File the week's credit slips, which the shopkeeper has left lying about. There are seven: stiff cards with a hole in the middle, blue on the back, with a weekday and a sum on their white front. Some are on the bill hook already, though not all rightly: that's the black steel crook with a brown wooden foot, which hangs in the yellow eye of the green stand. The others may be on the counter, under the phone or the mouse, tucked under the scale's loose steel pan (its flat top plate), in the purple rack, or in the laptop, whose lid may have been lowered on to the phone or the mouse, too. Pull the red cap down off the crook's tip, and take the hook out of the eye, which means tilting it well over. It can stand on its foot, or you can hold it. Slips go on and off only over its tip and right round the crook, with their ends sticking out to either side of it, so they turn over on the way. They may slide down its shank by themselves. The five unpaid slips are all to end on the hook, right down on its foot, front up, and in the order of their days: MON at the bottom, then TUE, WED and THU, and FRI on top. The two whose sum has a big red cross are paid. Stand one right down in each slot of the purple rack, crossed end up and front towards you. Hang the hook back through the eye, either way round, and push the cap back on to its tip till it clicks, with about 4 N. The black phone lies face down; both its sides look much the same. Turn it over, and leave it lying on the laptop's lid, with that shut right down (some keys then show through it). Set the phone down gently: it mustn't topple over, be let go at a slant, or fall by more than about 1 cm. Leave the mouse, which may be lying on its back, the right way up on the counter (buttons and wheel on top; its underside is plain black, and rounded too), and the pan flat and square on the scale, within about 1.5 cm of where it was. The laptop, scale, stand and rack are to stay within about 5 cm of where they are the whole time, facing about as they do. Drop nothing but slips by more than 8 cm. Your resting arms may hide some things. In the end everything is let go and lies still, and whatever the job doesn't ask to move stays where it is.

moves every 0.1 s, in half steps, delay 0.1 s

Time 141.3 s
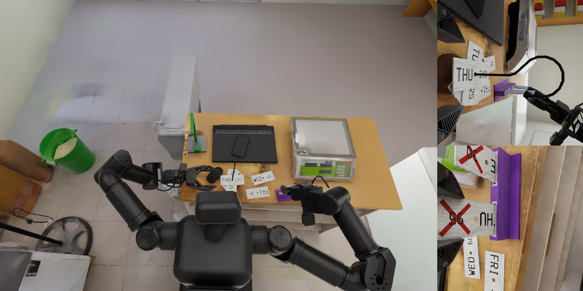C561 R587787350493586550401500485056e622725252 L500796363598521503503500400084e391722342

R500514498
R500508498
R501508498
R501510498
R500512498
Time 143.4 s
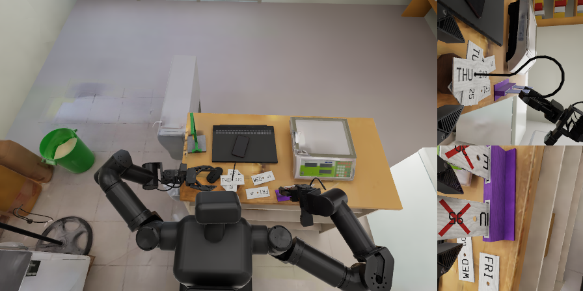C561 R587792350493586550401500486068e622725251 L500796363598521503503500400084e391722342

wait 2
R502472483
R506442466
R501428471498512511536
R488426476495524524536
R471450491489536538528
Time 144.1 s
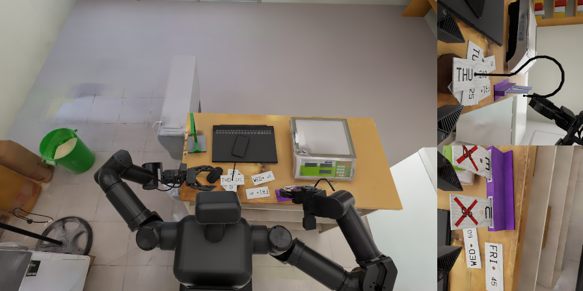C561 R584781344488587548401492490084e620723247 L500796363598521503503500400084e391722342

R458470504483546549511
R450482504478548555500
R451482504476548555500
R451488502476548553500
R449492502478548553500
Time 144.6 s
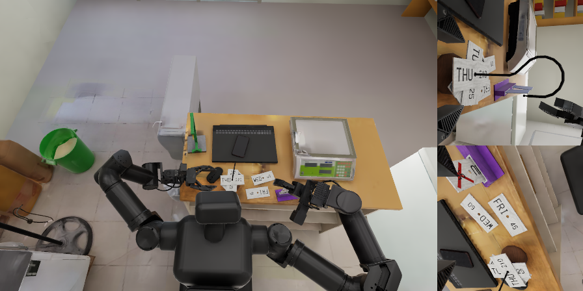C561 R571771345465583544421449533104e617716243 L500796363598521503503500400084e391722342

R445502501478546555500
R445510501479546557500
R442522500476548555500
R442530500476548555500
R440540498477546557500
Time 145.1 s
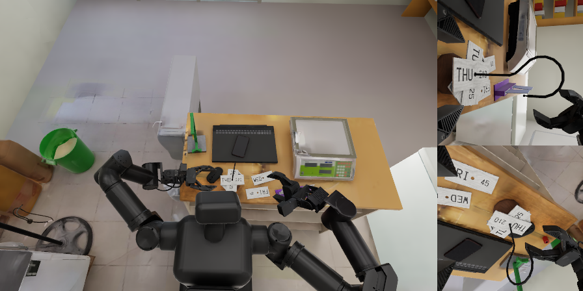C561 R556772348446568550477431568104e612713237 L500796363598521503503500400084e391722342

R440550498477546557500
R437562497477546557500
R435570495477546559500
R433578494475544559500
R433584494473544560500
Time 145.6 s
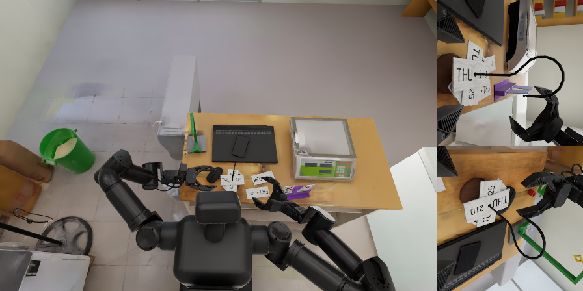C561 R542785350441546566543448574104e615716242 L500796363598521503503500400084e391722342

R433586494475544559500
R432590492475542559500
R433586502477534551500
R432584510481524540500
R442560524493508520500
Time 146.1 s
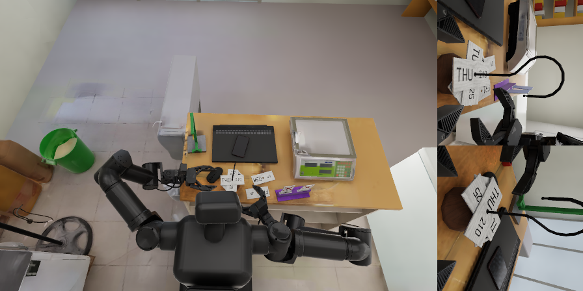C561 R528804354452531582585494552104e627737277 L500796363598521503503500400084e391722342

R451548528497496505500
R479520524
R491502506e493502522
Re498496511
hold
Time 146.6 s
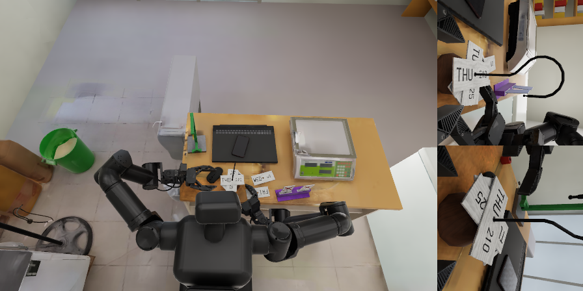C561 R521812358451531582586500551104e622747301 L500796363598521503503500400084e391722342

hold
hold
hold
R489504521 L514504499502500500484
R480508538 L524508498502500500484
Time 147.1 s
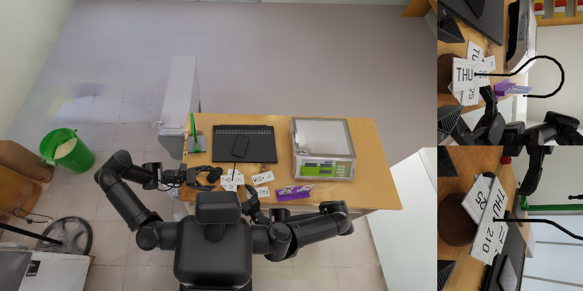C561 R520813359452531582586500551104e622747302 L501796363598521504504500400083e392722343

R478500538 L524508498500500500487
R483498531 L518506500500500500495
R484498527 L515504501
R487496522 L511504502
R490496517 L509504502
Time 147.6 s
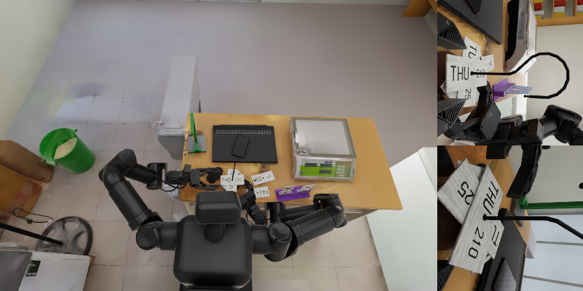C561 R516813366452531582586500551104e618749310 L505797362598520504504500400069e394724345

R491498514 L507504502
R494498510 L504502501
R497498505 L507504502
L511504502
L511506502
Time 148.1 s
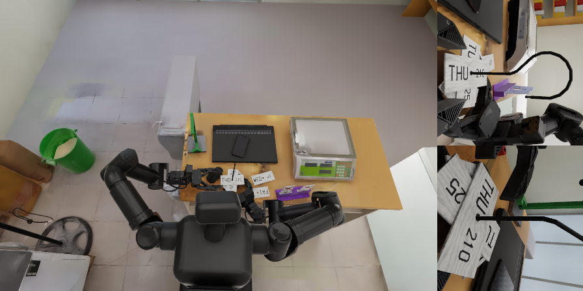C561 R515813368451531582586500551104e617750312 L507798362598520504504500400069e396725346

L511504502
L507504502
R500500502500500500466 L503502503502500500475e495508497
R500500502500500500466 L501500504502500500475
R500500500500500500470 L499498502500500498481
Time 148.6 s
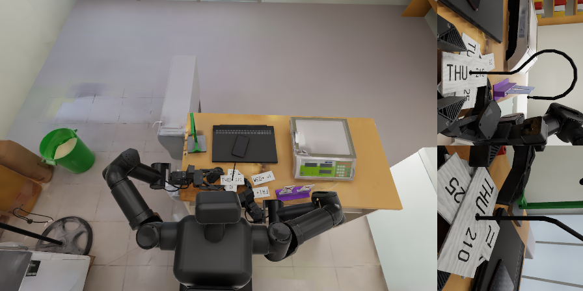C561 R515813369452531582586500551095e617750312 L509799362598520503503501400059e397726347

R500500500500500500480 L499500502500500500490
R500500500500500500480 L499500504500498500490
R500500500500500500480 L499500502500498500490
L499500502
hold
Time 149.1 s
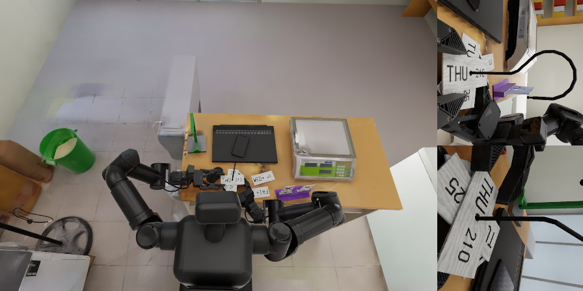C561 R515813369452531582586500551091e617749312 L509799362598520504504500400055e396727346

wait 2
R498498499500490500490 L500486502
R496498499500484500490 L500478500
R502498501500486498490 L500474502501500498490
R502498501500488500490 L500480502501498496490
R502498501500490500490 L500482500
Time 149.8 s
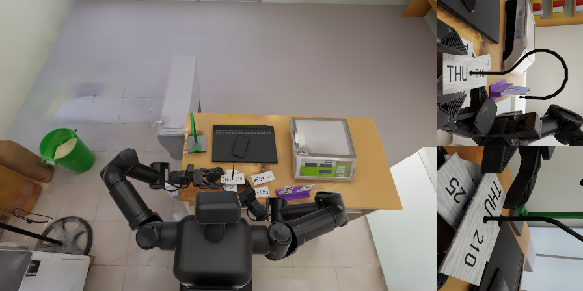C561 R513813368443531576580500560091e619747310 L509796362598519504504500400055e395725346

R502498501500492500490 L501484498501498496490
R502498500502492500490 L500484500501498494490
R502498500502492500490 L502486500501498494490
L502490500
R500498498500488500490 L502494500
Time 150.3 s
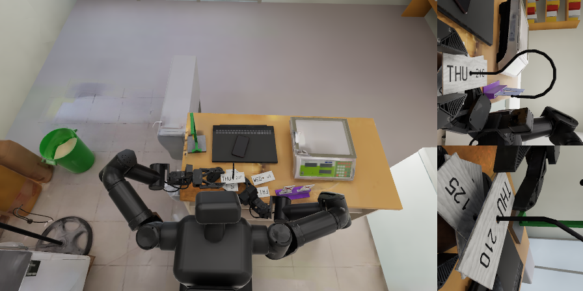C561 R514813368438531572575500566091e620744308 L509792362599516506506501400055e394725345

R495500497500478500490 L500496500
R500500500500486500490 L500496502
L500496502
L500496500
L502496500
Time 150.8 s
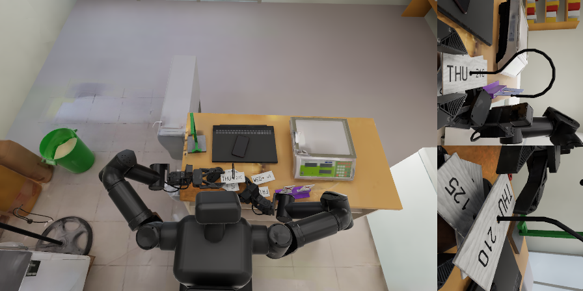C561 R513813368431532565568500573091e621743306 L509792362599516506506500400055e394725345

L502496500
L500496500
L500496500
L500496502
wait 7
L500478500
L498456500500498500490
L496446501485496499490
L496448501470494497490
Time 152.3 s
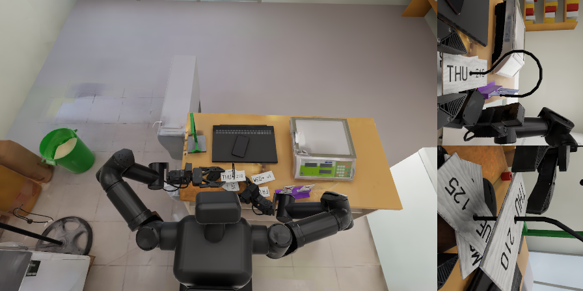C561 R513813368431532565568500573091e621742306 L509786362599515507507498400055e393721343

L498456500454494497490
L499466502439492496490
L499464515448492496490e479470472
L499460523458494496490e478474470
L498452535493498498490
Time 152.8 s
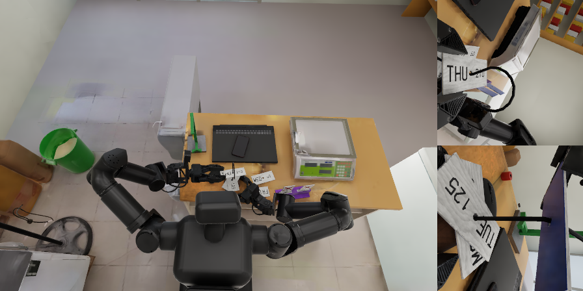C561 R513813368431532565569500573091e621742306 L508777365599516506513454412055e390711338

L498456535523504501490
L498466525546506503490
L499472515563508505490
L498480509567508504490
L499480506567508504490e490512494
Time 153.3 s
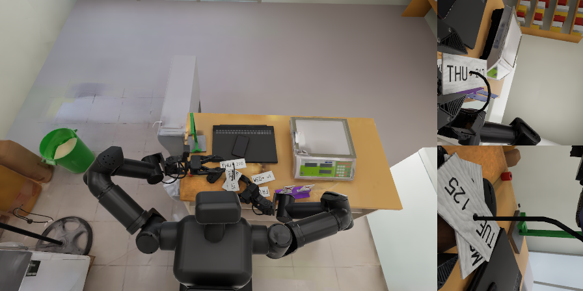C561 R513813368431532565568500573091e621742306 L508767371599515507509486401055e389707336

L499482502565508505490e484514492
L499474502566508502490
L500476498566508502490
L499478494566508502490
L501478494566506502490
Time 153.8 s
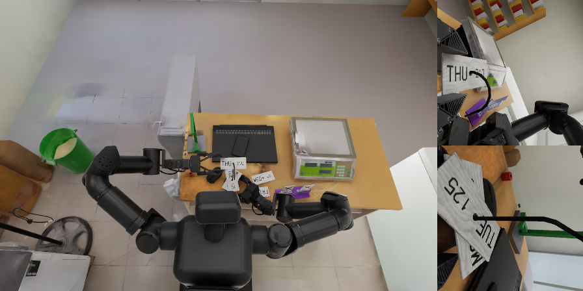C561 R513813368431532565568500573091e621742306 L508763369599514508500547412055e387708334

L500480492568506502490e478510478
L501480487568508502490e474512477
L501480485566506501490
L502484481566506501490
L503486477566508502490
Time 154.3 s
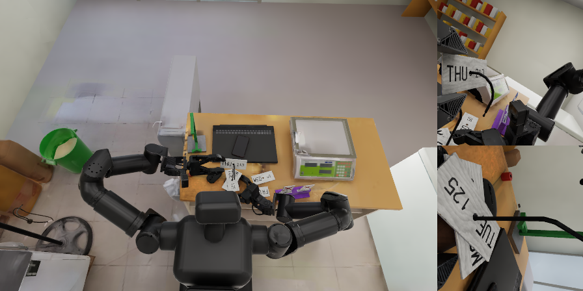C561 R513813368431532565568500573091e621742306 L508759366599512509493591458055e382709329

L503488479566508502490
L505492476566508502490
L502496475566506502490
L502498475566506502490e478522477
L502502475566506502490
